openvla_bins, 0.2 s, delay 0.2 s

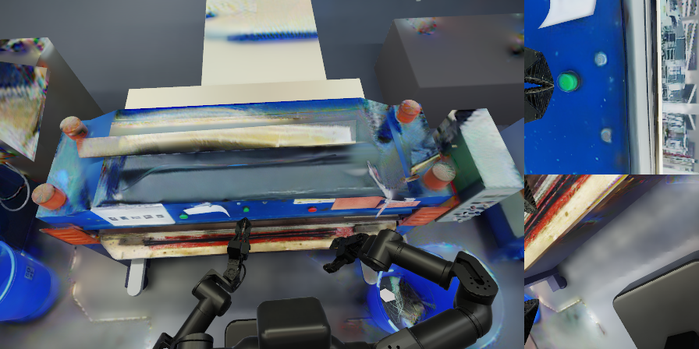R 259 348 1258, -45 41 79, -41 69 -59, 88. L -69 190 1252, 16 -73 67, 99 14 -8, 0. Camera 1450, -1 -46 -89

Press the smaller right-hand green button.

128 128 128 128 128 128 236 128 126 129 128 128 128 0
